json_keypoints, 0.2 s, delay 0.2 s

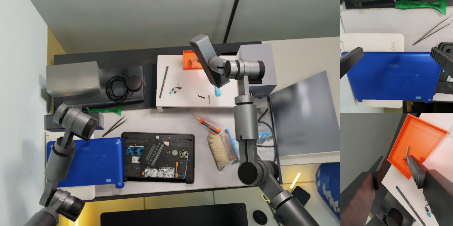R 669 -116 141, 52 19 -84, -73 -42 -54, 30. L 444 280 127, 11 5 -99, 0 -100 -5, 92. Camera 159 8 1310, 26 -1 -97, -7 -100 0
{"right": {"points": [607.3, -139.0, 241.4, 687.3, -105.8, 154.6, 651.0, -126.7, 127.5]}, "left": {"points": [430.1, 274.4, 246.5, 443.7, 224.4, 124.6, 443.8, 336.3, 130.2]}}

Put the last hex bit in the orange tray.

{"right": {"points": [598.1, -141.3, 236.4, 669.5, -101.2, 145.2, 639.9, -133.4, 121.4]}, "left": {"points": [427.9, 274.9, 244.2, 443.0, 224.4, 122.7, 442.5, 336.3, 127.8]}}
